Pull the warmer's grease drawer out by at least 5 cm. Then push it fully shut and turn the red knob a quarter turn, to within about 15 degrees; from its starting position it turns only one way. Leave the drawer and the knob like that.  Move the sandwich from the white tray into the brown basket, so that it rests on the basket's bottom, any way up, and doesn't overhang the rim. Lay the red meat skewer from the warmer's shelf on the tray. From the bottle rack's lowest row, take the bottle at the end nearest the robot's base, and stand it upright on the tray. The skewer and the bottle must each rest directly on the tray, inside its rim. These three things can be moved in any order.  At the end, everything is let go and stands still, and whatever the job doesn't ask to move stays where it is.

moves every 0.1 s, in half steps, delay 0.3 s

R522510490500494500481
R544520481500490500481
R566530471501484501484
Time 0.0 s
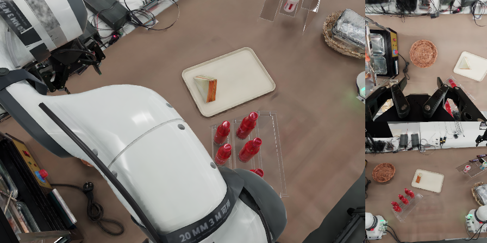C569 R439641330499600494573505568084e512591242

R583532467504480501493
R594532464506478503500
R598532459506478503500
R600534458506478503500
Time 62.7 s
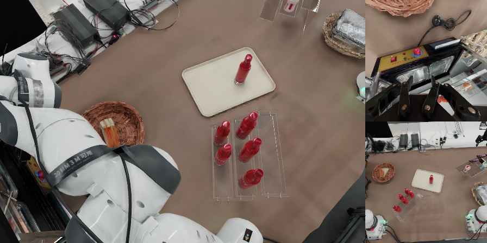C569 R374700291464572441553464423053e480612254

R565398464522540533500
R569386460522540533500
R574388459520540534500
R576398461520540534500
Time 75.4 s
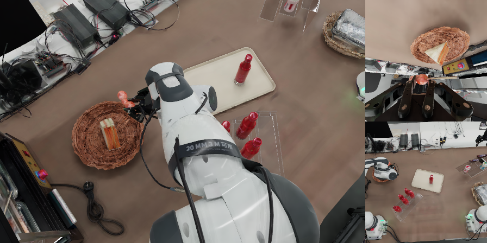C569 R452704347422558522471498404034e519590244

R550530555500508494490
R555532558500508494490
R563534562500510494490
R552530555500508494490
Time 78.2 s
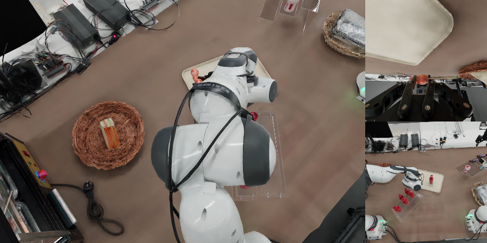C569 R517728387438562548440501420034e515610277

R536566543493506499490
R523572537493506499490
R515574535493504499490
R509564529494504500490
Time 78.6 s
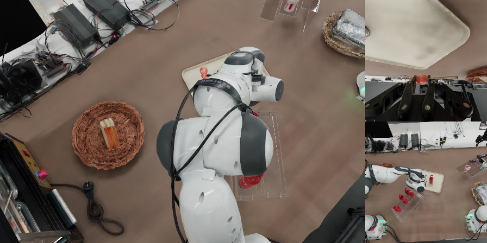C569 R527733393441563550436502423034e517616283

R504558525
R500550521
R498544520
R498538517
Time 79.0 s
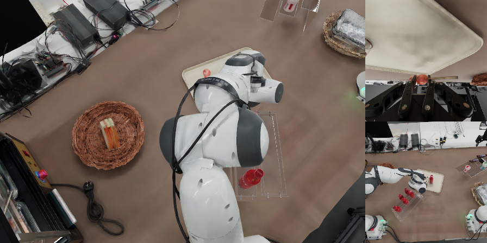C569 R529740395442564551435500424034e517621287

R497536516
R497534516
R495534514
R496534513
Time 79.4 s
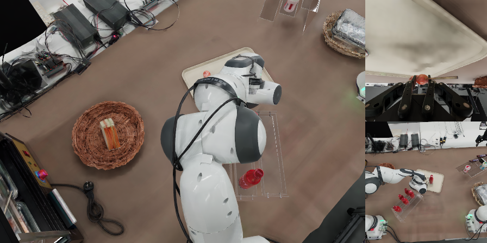C569 R529745396442564551434500425034e517624289

R496528513
R496524513
R496518513
R496516513
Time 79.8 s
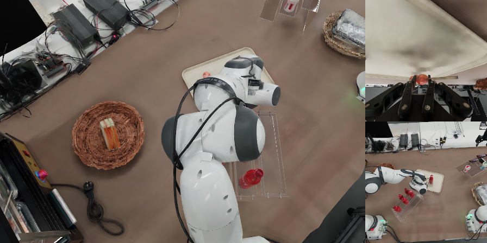C569 R529748396442564551434500425034e517626290

R495514512
R495516512
R496514510
R499512507
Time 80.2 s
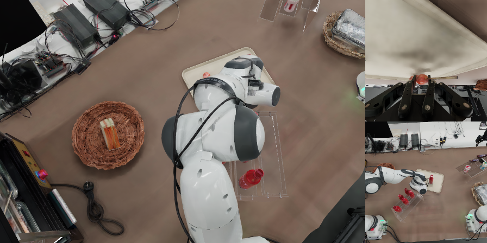C569 R530748396442564551434500425034e518627291

R502508504
R501506501
R501506499
R500506497
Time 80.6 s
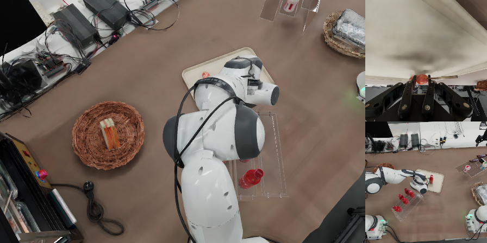C569 R529749397441563551434500424034e518628291

R500506497
R499502501497500497520
R499500504497500497520
R499500504497500497520
R500498503497500497514
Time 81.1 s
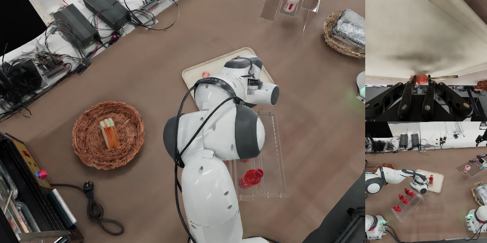C569 R529749398441563551435500424034e518628292

R510474492499500499506
R517448481
R523410475
R525374469
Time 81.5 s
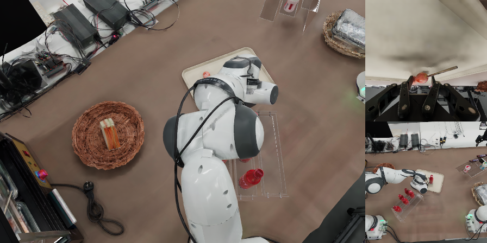C569 R529750398442564550435500424054e518629292

R518348465
R511336461
R501354457
R495376458
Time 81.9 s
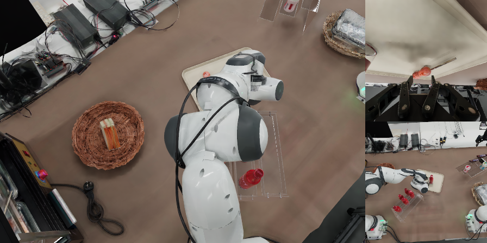C569 R533742399442565550435501424054e519625290

R492420458
R491456462
R491480465494502500500
R493492469494502500500
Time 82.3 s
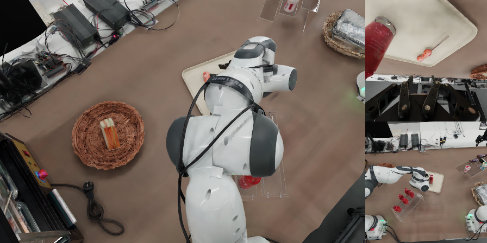C569 R535723398442564551435502424054e521614282

R493492472
R494488473
R496486478
R496484483
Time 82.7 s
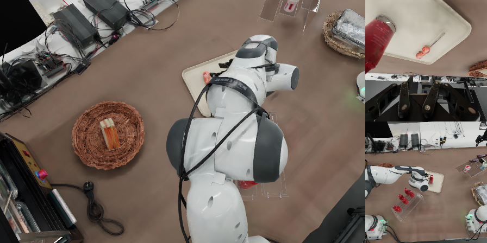C569 R534720397442564551435501424054e521611279

R498488490
R500494494
hold
R501504501
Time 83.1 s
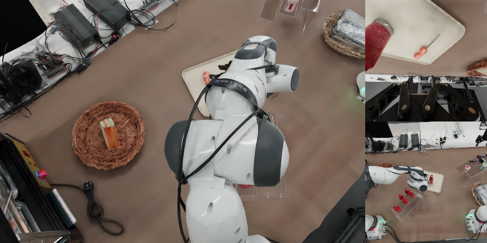C569 R534719394442564550435500424054e521610278

R502506504
R500504506
R500504506
R500504506
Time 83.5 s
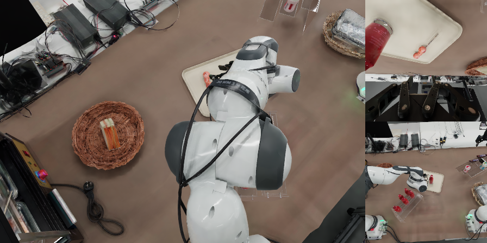C569 R533718393442564550434500425054e521608277

R500504506
R502504507
R502504507
R502504507
R503504505
R502504504
R502502504
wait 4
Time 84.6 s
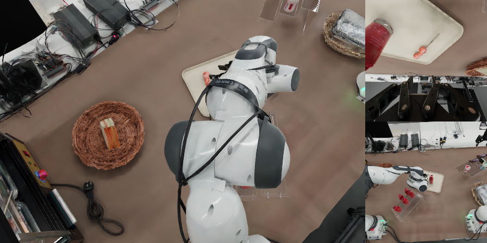C569 R534719393442565550435500424054e521609277

hold
hold
hold
hold
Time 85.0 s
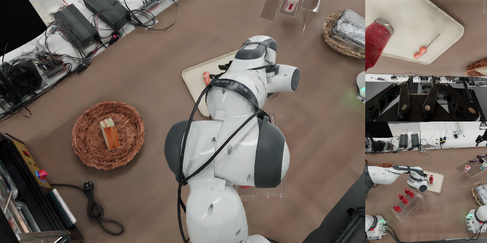C569 R534719394442565550435500424054e521609277

done
